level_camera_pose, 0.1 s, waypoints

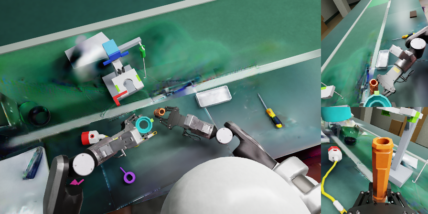R 0 958 298, -92 10 39, 36 -20 91, 26. L -59 820 213, 62 53 57, 49 31 -82, 55. Camera 1059, 0 95 32, 100 0 0
R500740324408510539536480591026 L485705303562553557549531418055

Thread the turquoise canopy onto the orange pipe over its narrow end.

R496738325409508541538479590000 L489701308562553558548532419014
